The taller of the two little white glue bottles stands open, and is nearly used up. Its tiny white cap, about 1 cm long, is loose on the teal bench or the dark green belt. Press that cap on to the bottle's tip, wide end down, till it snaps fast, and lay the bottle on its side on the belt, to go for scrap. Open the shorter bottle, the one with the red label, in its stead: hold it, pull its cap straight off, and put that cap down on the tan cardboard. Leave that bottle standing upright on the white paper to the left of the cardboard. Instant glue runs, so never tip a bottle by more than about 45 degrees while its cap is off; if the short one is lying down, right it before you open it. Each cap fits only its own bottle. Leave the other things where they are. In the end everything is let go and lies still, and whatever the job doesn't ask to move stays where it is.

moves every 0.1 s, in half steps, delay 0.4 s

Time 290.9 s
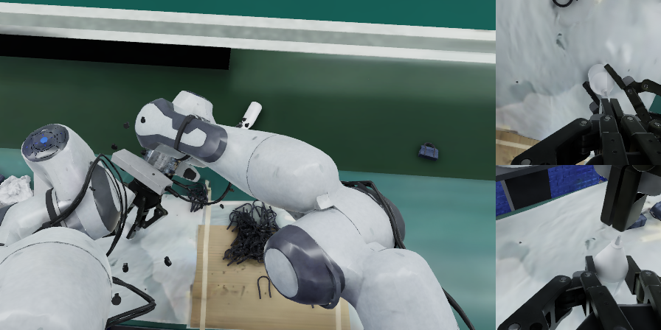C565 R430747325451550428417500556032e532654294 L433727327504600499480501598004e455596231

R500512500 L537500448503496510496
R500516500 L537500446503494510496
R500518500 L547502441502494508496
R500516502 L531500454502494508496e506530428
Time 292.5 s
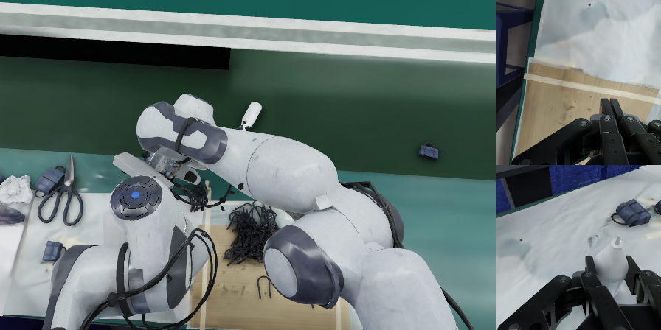C565 R431749324451549428417501556032e532655294 L469725303503600499483501599004e456607197

R498508504 L531538474506496508496
R498508502 L535546476506496508496
R500508500 L543558474506496506496
R500508500 L533548480504496506496
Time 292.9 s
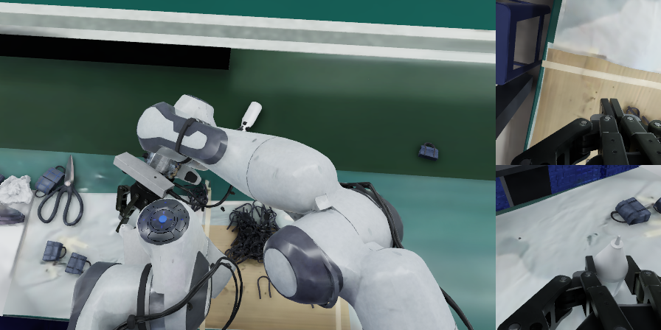C565 R431750324451549428417501556032e532656294 L477729296503600499483502598004e455609192

R502506498500498500540 L524562491504496506496
R504504498500498500540 L514574499502494504496
R504504498500498498540 L512592501502494502496
R504500498500498498539 L508572502
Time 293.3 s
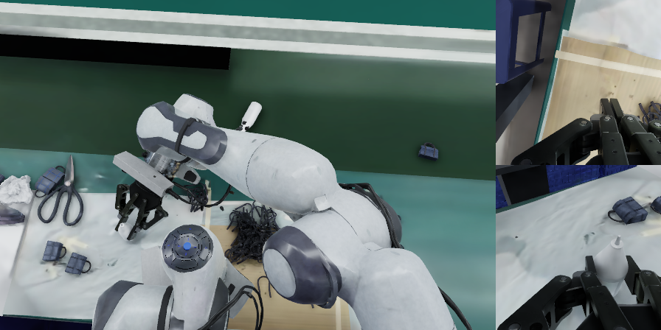C565 R430750325451549428418500557032e532657294 L484735290501600501483500599004e456611190

R502492500500500500527 L506554504
R502486500500500500515 L506536506
R513474515 L506528504
R524464531 L506524502
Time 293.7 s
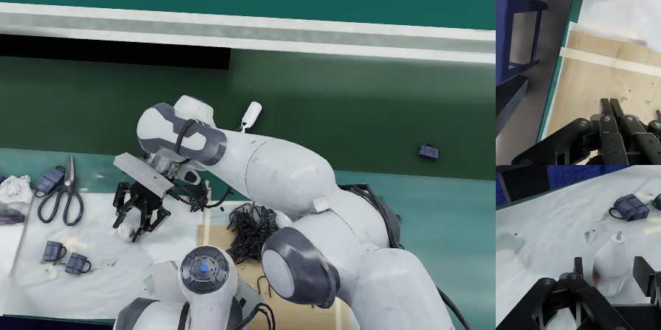C565 R430752325451549428417500556065e532658294 L486747288499600503481496598004e461614192

R539450550 L504520500
R552438561 L504518500
R547446551 L504514502
R543454544509498487500 L502512502
